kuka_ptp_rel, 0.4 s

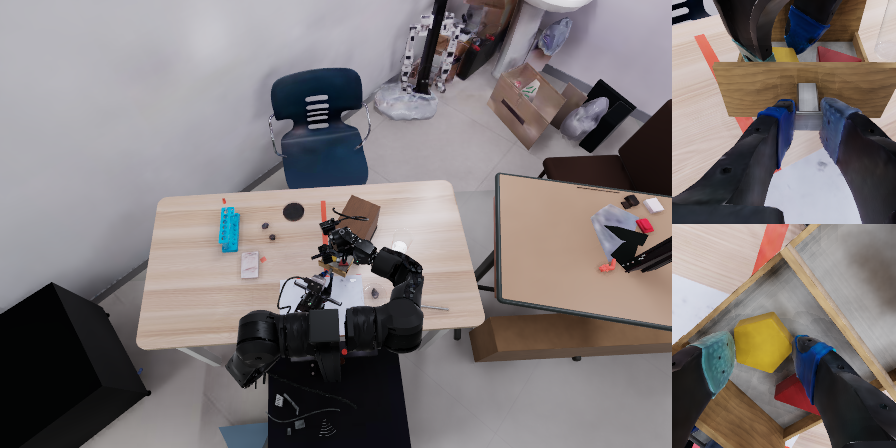R joints 53 17 -71 76 58 -33 -75, 322 -24 129, 14 12 -98, 33 -94 -7, 31. L joints 11 -22 46 90 -13 16 -12, 259 -7 137, 84 -50 -21, -51 -86 0, 12. Camera -188 -4 1346, 46 -3 -89, -7 -100 -1

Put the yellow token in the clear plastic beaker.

R: PTP_REL {A1 2.31, A2 5.66, A3 -0.85, A4 8.42, A5 -0.44, A6 -3.45, A7 -6.15}
R: GRIP(0.0)
L: GRIP(0.0)
